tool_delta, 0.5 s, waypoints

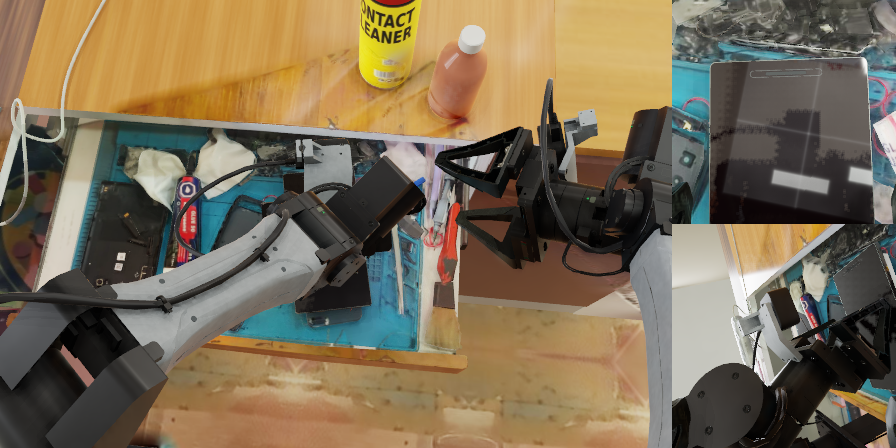R 125 612 244, -83 41 37, 33 91 -27, 98. L -14 765 269, -7 87 49, 99 3 10, 98. Camera 823, 0 95 32, 100 0 0

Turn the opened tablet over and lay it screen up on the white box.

R500500500500500500500 L524500456498500500501
